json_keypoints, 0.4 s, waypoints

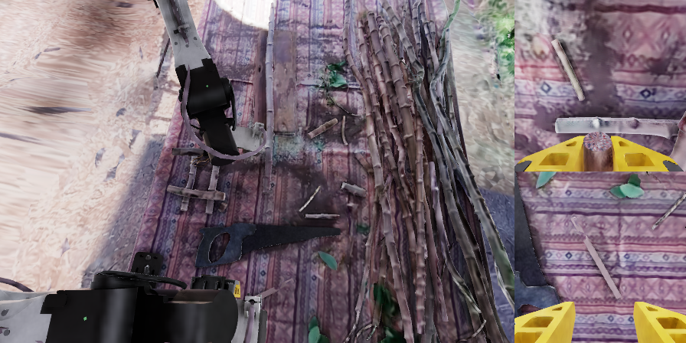R 238 -309 207, 48 -1 -88, 3 -100 2, 38. L 161 34 97, 8 0 -100, 7 -100 0, 14. Camera 274 -247 729, -4 35 -93, 99 12 0
{"right": {"points": [180.9, -308.1, 312.6, 237.6, -279.8, 206.6, 239.3, -337.8, 207.9]}, "left": {"points": [150.4, 34.0, 216.2, 161.7, 17.0, 96.8, 159.4, 51.3, 96.6]}}

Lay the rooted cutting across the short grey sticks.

{"right": {"points": [181.2, -307.8, 312.5, 237.7, -279.7, 206.4, 239.4, -337.9, 207.8]}, "left": {"points": [142.8, 30.5, 197.5, 154.8, 20.9, 78.0, 153.8, 40.9, 78.0]}}
